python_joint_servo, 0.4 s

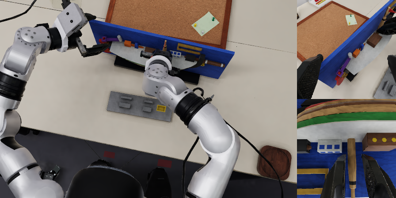R joints -105 -33 93 19 -39 -13 55, 426 -25 157, 71 0 -71, 1 100 1, 21. L joints -84 65 -53 29 -62 36 -48, 414 137 236, 54 -68 -50, -78 -63 0, 81. Camera 82 -54 940, 26 5 -96, 20 -98 0
right.servo_j([-1.831, -0.571, 1.619, 0.336, -0.683, -0.235, 0.957])
right.gripper.move(0.021)
left.servo_j([-1.462, 1.133, -0.930, 0.498, -1.079, 0.630, -0.843])
left.gripper.move(0.081)

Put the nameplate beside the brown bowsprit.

right.servo_j([-1.846, -0.601, 1.600, 0.250, -0.668, -0.199, 1.023])
right.gripper.move(0.022)
left.gripper.move(0.082)
